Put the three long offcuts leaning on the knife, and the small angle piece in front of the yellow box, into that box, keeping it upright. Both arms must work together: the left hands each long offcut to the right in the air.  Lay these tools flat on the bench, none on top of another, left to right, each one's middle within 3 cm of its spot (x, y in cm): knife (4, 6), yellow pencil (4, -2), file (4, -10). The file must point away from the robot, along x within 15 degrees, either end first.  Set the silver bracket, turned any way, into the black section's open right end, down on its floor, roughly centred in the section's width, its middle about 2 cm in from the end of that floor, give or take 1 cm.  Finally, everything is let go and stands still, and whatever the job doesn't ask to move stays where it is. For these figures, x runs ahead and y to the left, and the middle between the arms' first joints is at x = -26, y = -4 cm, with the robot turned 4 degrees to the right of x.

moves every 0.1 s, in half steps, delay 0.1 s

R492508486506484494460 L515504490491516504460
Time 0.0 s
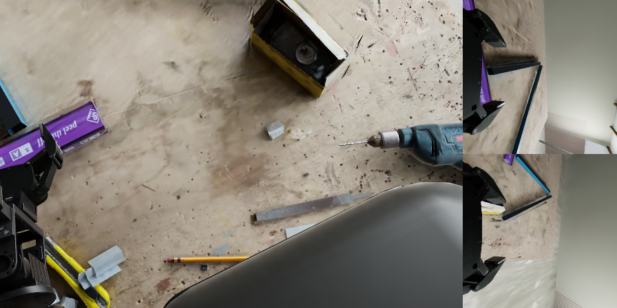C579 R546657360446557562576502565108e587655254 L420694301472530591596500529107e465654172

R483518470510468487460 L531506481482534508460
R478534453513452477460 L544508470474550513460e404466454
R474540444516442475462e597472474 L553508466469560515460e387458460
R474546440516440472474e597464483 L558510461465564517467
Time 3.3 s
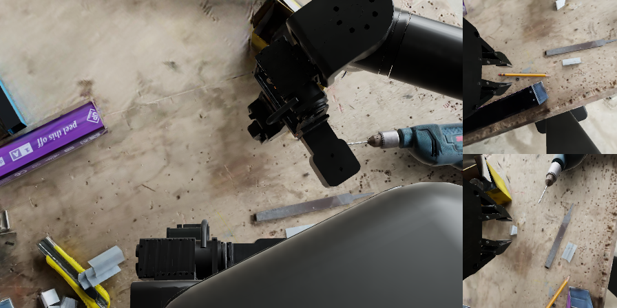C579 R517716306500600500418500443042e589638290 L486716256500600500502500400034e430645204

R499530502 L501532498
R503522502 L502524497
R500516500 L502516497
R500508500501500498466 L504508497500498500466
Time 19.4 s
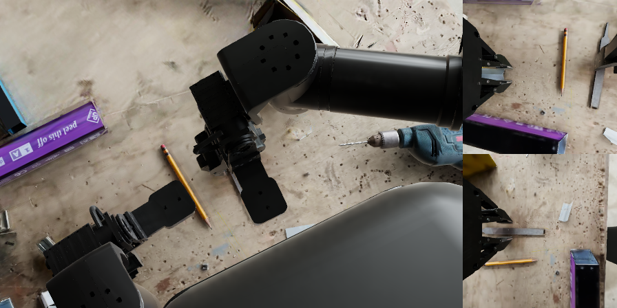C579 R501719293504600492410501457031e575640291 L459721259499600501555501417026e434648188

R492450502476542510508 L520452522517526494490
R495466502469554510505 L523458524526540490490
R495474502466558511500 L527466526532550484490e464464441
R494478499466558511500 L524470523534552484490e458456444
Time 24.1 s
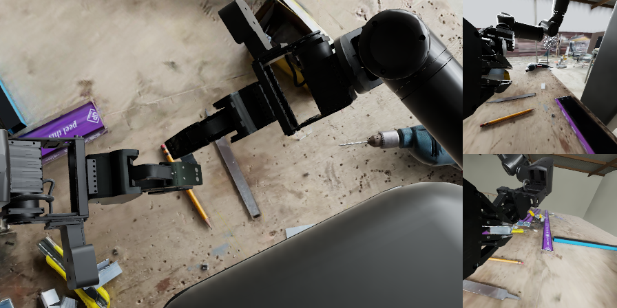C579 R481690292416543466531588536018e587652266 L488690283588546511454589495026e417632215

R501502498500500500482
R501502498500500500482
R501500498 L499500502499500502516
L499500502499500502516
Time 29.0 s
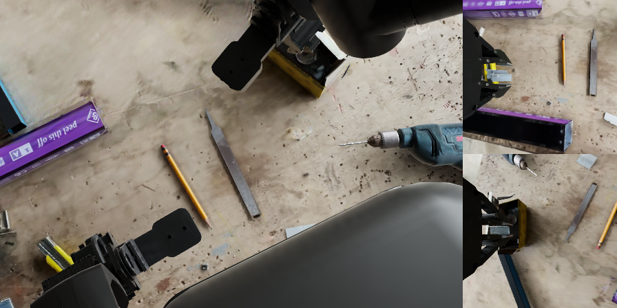C579 R521704337506599511424498565018e586601315 L458716254494599510551512415041e420638193

R503530499498498499490 L503522499
R501516498498498499514 L501514503e518514485
R499508497500500500510 L503512502e519514483
R499504497500500500508 L504510497498500499468
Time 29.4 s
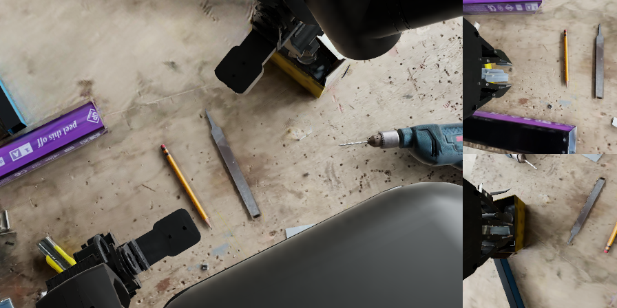C579 R521709337507599510424498565022e584604314 L458720255493599510551512415041e423640191

L503504499500500500468
L501500503500500500478
L501500503500500500494
hold
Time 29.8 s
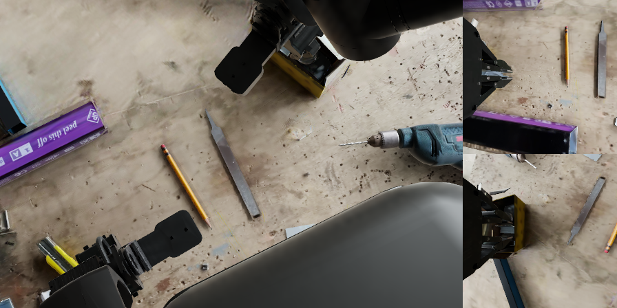C579 R521709337507599510424498565026e584604314 L458721254493599510551512415009e424641190

L501498503
hold
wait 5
L505500503
L507500504
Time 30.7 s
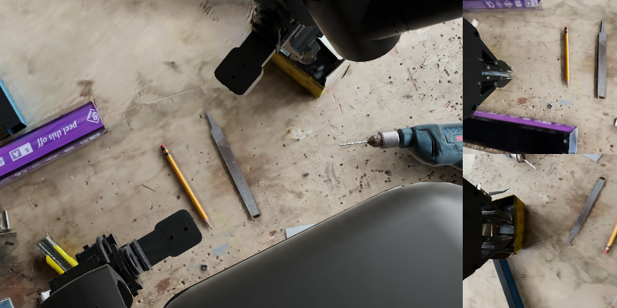C579 R521709337507599510424498565026e584604314 L459721254493599510551512415008e424641190

L505500503
hold
hold
hold
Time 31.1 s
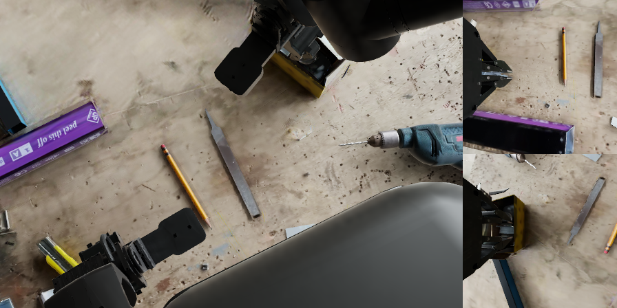C579 R521709337507599510424498565026e584604314 L460720255494599510551512415008e424642191

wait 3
L498500499500500500492
L498500499500500500492
hold
hold
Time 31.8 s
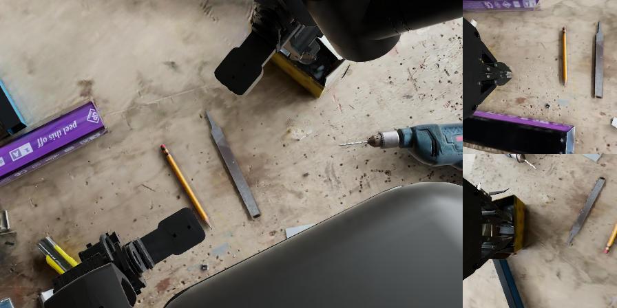C579 R521709337507599510424498565026e584604314 L459721255493599510551512415001e424642191

hold
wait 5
R497474496 L503482502
R493450492 L507464504
R471436470 L517452519512516495499
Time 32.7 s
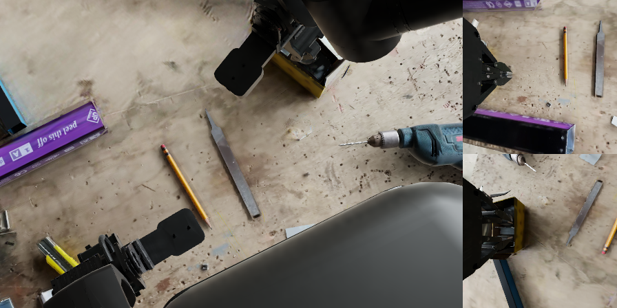C579 R521707336507599510424499564026e584603315 L460719254493599509551511415001e423641191

R452436450 L524452527518530492499
R443452434490508510522 L527460529527544488499
R444466437481518517522 L532466536534554484499e466456433
R463478452469532526515 L529470530534556484499e461446442
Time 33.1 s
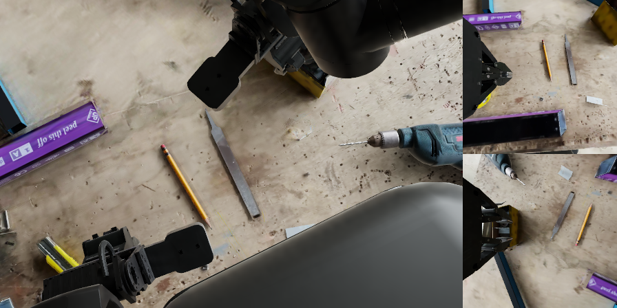C579 R513696326504600506427499568039e584601315 L465710260505597525529523407001e417635187

R475484463461540533500 L528472532533556486499
R486486476458544534500 L524472534535558487499
R482486474457544536500e565550461 L521472537535558487499
R484486475457546536500e563550457 L518474538535556487499
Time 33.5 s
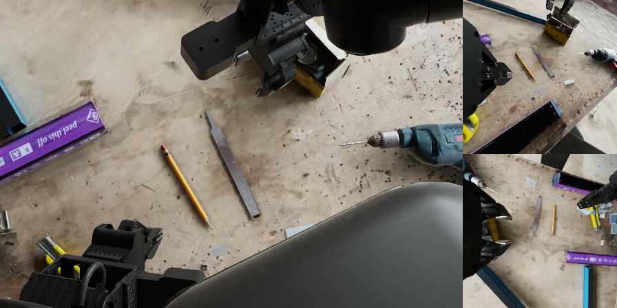C579 R507692318479596481447505585047e593607311 L473704266531586540493544411001e410624180

R487490474456546533500 L519474540535556487499
R486490476455546528500 L517474539535556487499
R484488475454546525500 L518474542536556488499
R485490473454544520500 L522474542536556488499
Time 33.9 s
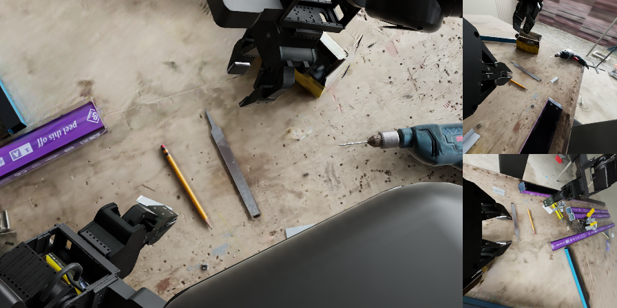C579 R502690312450579464473525593047e603615303 L479699272558570542466567434001e407621186

R488494473453544515500 L525474541535556487499
R486496472449544509500 L525474541535558487499
R484496471447542505500 L524472543535558487499
R481496469445540499500e498542467 L518478538528544490499
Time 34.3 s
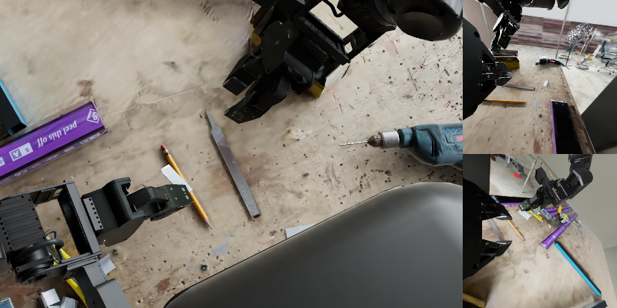C579 R499688306430559459498555583047e607621297 L486693278580553528454584471001e409625200

R482498467444538494500e493544467 L512482532520532493499e523512565
R477496467441538495500 L506492515511516497499e514508533
R479498468441538495500 L503494515
R485500473455530495500 L499498506
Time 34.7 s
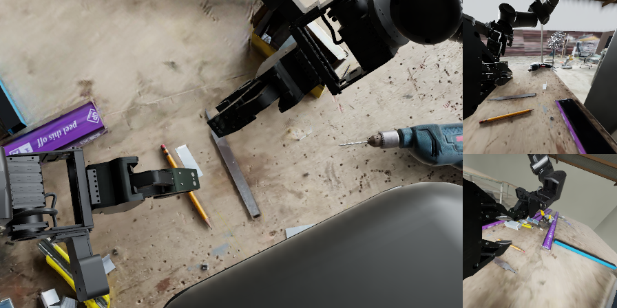C579 R494687299420545459520583552047e606629291 L488691282587547518454588490001e412627212

R491502479466522495500
R496498491483512497500
R499500497496504500500
hold
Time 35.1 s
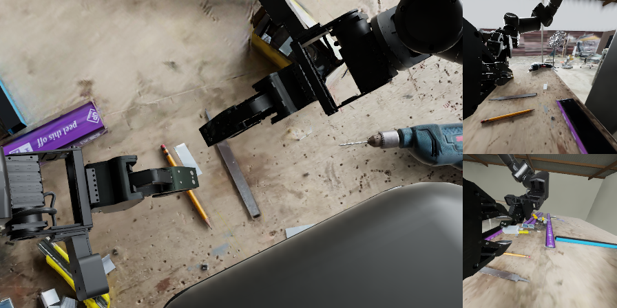C579 R493687296416539461528591531047e607633287 L488691283586547518454588490001e412627212

hold
R499496502
R499496502
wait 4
R488504493502496505500
R477510485504494509500
R464518478503494506500
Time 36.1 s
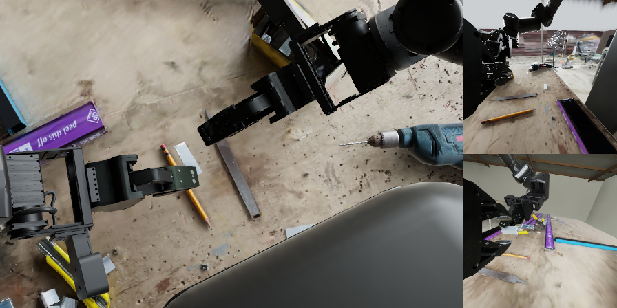C579 R491687295416537461525591533047e606633287 L488690283586547518454588491001e412627212

R461520476
R467514482
R476512489
R485510494
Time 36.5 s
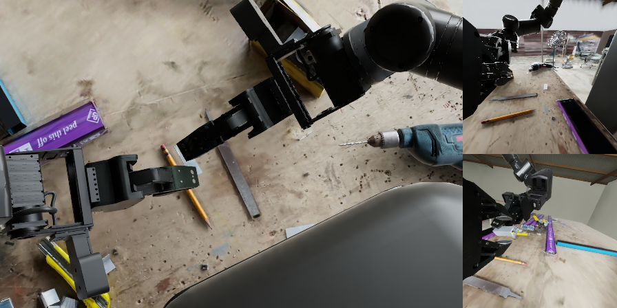C579 R485690291416536459523591534047e601637287 L488690283586547518454588491001e412627212

R487508495
R493506496500500500461
R497504498502500501461
R498504499503500499472
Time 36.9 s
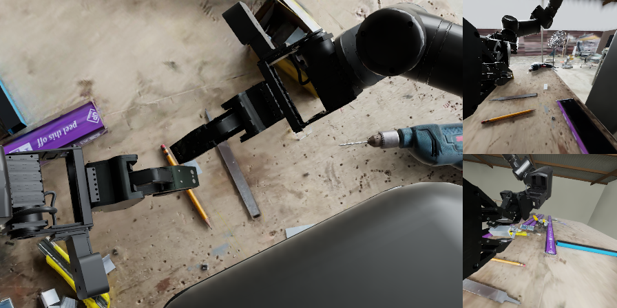C579 R483691291416536460523591534031e599638286 L488690283586547518454588491001e412627212

R499500497500500500484
R499500497500500500484
R499500497499500502484
L501500498498500499516
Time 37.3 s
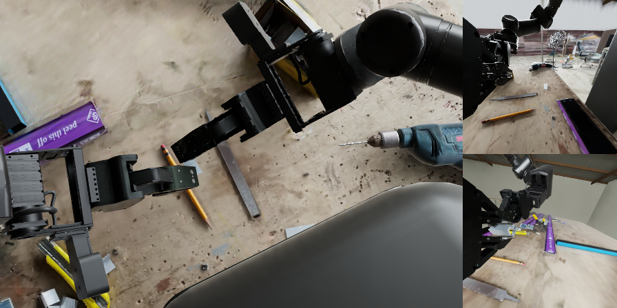C579 R483691291416537460523591535026e599638286 L488691283586547518454588491001e412627212

L501500498498500499516
L500502500500500500513
hold
hold
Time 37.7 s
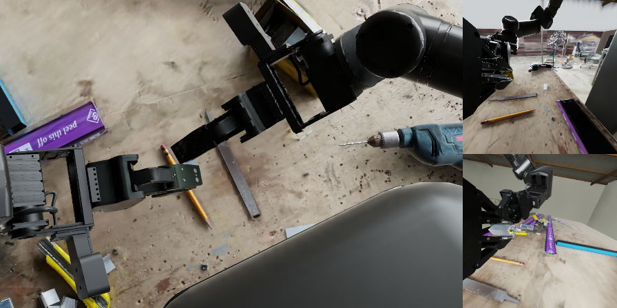C579 R483691291416536460522591535026e599638286 L488690283587547518454588491016e412627212

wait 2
R502498501 L473486494497498501500
R503498502 L448474487
R515500515517484494490 L446484486477476503500
R526504528535468490490 L467498486460458503500
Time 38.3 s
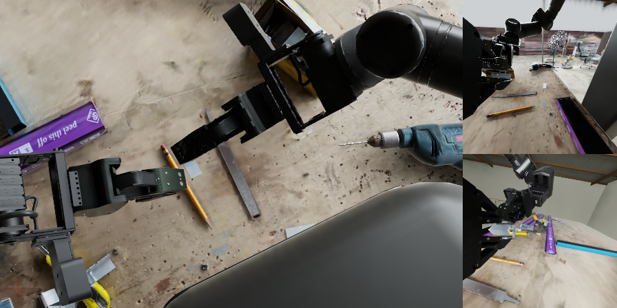C579 R483692290417537458522590537026e599637287 L482688281585548520454588485016e409624209

R527500547547458490490 L479514477452452503500
R528502545549454486490 L481516473452452503500
R528500545551454487490 L484514471451452502500
R528498545551454487490 L485514469451452502500
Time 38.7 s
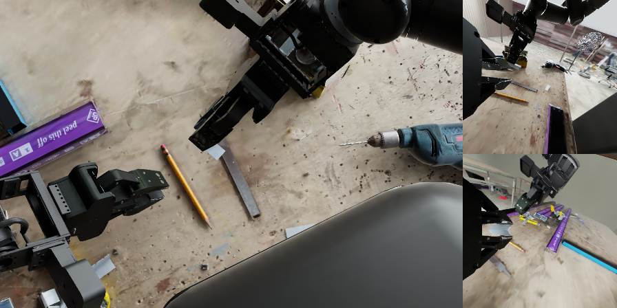C579 R489694297435558451514572568026e594629297 L476689279575558531466574443016e406621197

R531502543551454487490 L487512470452454501500
R531502543551454487490 L487510470452454501500
R531504543551454487490 L485510473452452503500
R531502543549454486490 L484508475452452503500
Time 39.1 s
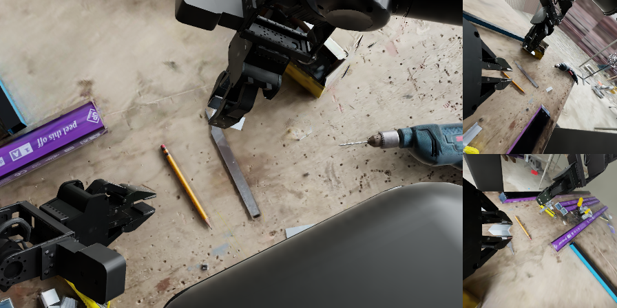C579 R496695306457580458492543590025e591620305 L472692275562571533492547412016e404616187

R531502543549454486490 L486506476453454502500
R531502543551454487490e494464519 L485504478453454502500
R532504541549454486490e497468517 L481510473455454507500
R533504539549454486490 L476514473455454511500e514528512
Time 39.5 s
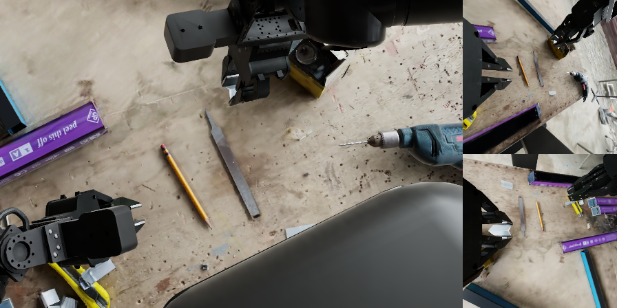C579 R502696314476595479464511593024e589612310 L467695270549583525525514404016e404616186

R532504541549454486490 L468526466455456519500e519540524
R532502541549454486490 L464534462457460524500
R535504545542458487490 L457542453457462531500
R536506547536464488490 L453546453457464536500
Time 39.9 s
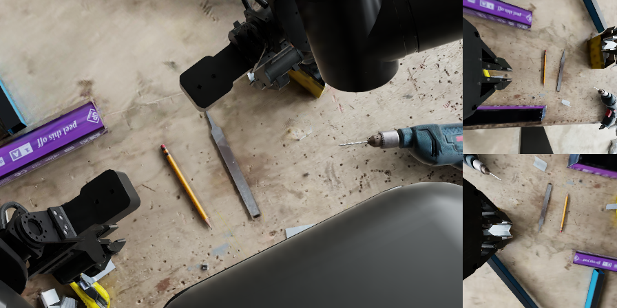C579 R508697323487599507436486575024e588605313 L458702261529595508555491417016e407623191

R540510559523480492490 L463538463465472526500
R544514565511490497490 L471530475475480520500
R538510567507498499490e531496494 L483516486487490511500
R530508553e522502494 L480502503495494509500e481466542
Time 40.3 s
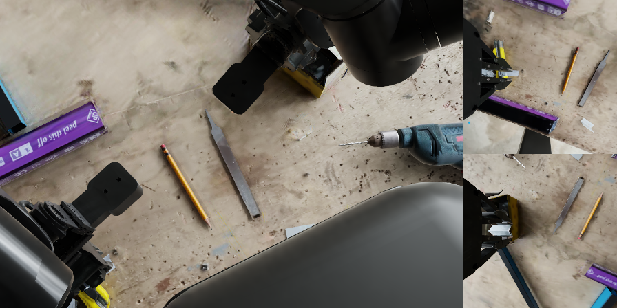C579 R515700333489598519425479563024e591600314 L453710253514599490570483431016e411628201

R514506524 L485496510
R508500511 L494496506
R500498504 L497498501
R500498504 L497500501
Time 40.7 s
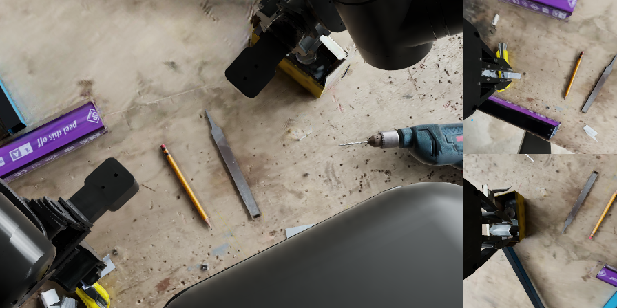C579 R518701337490597520425479563024e593600313 L451710254511599489572484432016e409624206

L500500500
hold
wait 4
R500508504 L498516499497504498500
R499516506 L497534501494508494500
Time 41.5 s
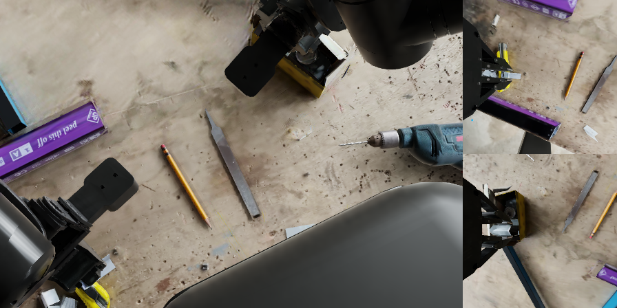C579 R518701338490597520425479563024e593601313 L451710254511599488571484432016e408624206

R496526507 L495538502495506497500
R494530506 L496534500
R493532508498502499490 L500524500
R493532508 L501516498e497492510
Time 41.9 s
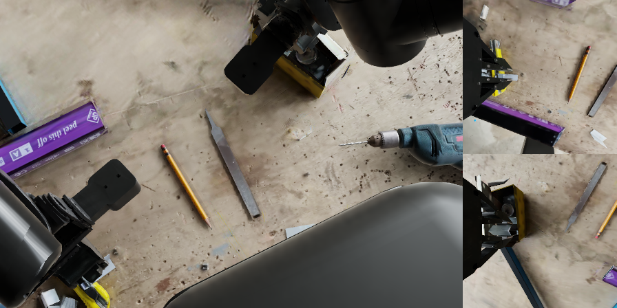C579 R517705340490597520425479563024e591603313 L450717254513598486569481430016e408623209

R494526506 L501510498500500500483e494488510
R498520503 L495502504502500501483
R497512501500500500514 L498500503500500500491
R497506498500500500510
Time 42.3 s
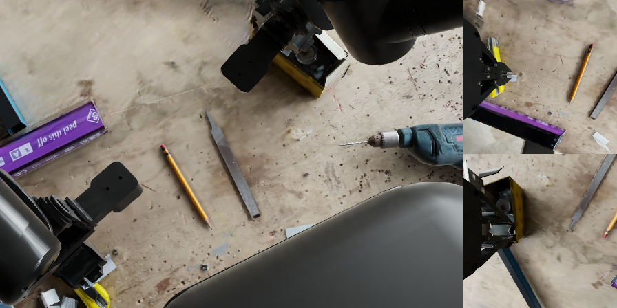C579 R517710342490597520425479563024e589605313 L450718254513598486569481430001e408622210

R497504496499500502508
hold
hold
hold
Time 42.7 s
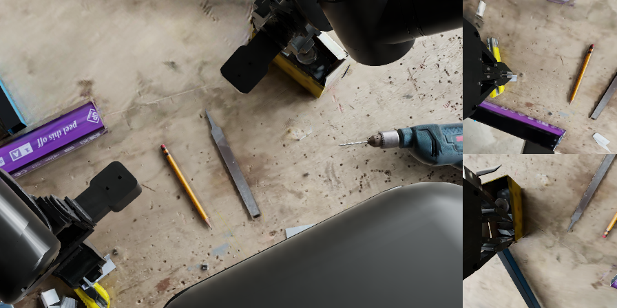C579 R516710342490597520425479563033e589605313 L450718254513598485569481430001e408622210

hold
R500476491 L503482504
R502454485 L505464507
R480440466 L513456518512512500499
R462438449 L520456525520522497499
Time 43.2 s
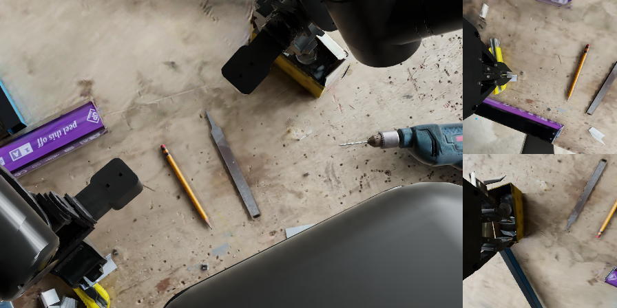C579 R517705339490598520426480564033e590603313 L451714255513598486568481429001e407620210

R445452421492496510536 L534468526529538493499
R440464410483494518537 L538478530536550493499e473450494
R457476405468494533526 L543482522538554494499e476454489
R468480405458492543508e584526464 L541482525538552494499
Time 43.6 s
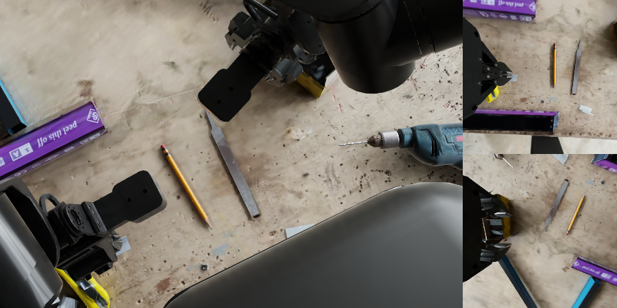C579 R506696324480597511426478564065e592603313 L458708262516599505544498410001e403614209

R484484409454494545500e588528457 L543484522537552491499
R482484405453494547500 L540484522537552491499
R483484411452494544500 L539486520536550493499
R485486412452492544500 L540486522536550493499
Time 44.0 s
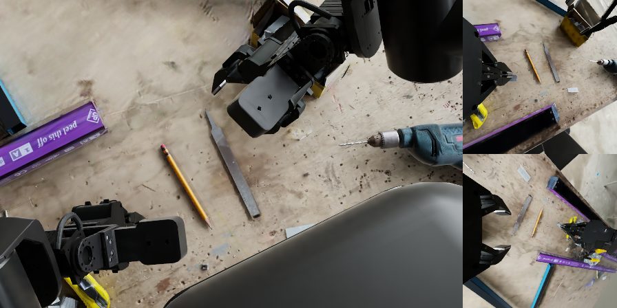C579 R501691304449583478430475567069e606607306 L468704269528593525508524403001e400608206

R489492430464494535500 L538488526538550494499
R495498447473498524500 L535488528538548494499
R497498473486498513500 L535488528538550494499
R499502493 L537486532538550494499
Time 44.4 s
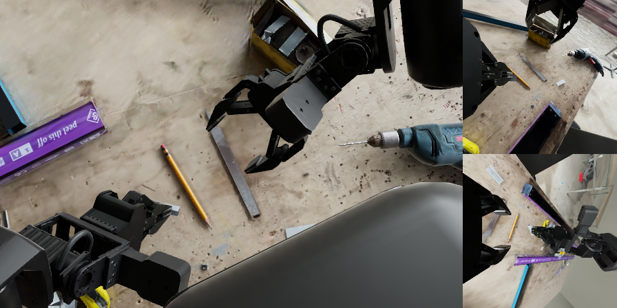C579 R498689291434562458433476570069e609612302 L477700274545581537476551417001e400606207

R498500499 L537486532538550494499e508508527
L539484533539550492499e511512534
L538486535539548492499
L539486533538550494499
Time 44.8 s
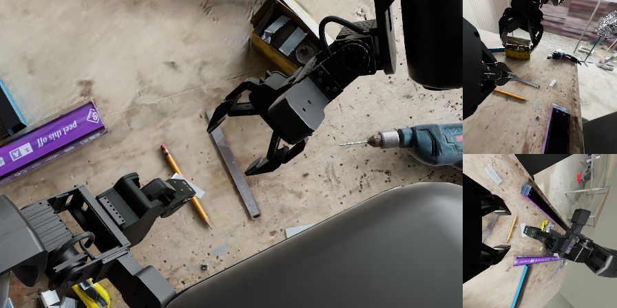C579 R498689291433561458433476570069e609612302 L486697280564567537454572449001e401607213

L529488530531540494499
L520490525523528497499
L508496514512514500499
L502498505
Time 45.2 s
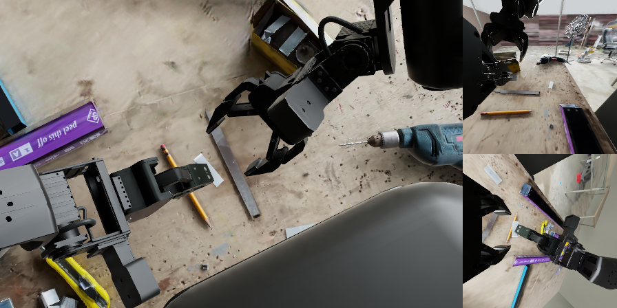C579 R498689290433561458433476570069e609613302 L492695285575558532447582476001e404607222

hold
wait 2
R492514493499506502500
R484526487501512503500
R478534481499508502500
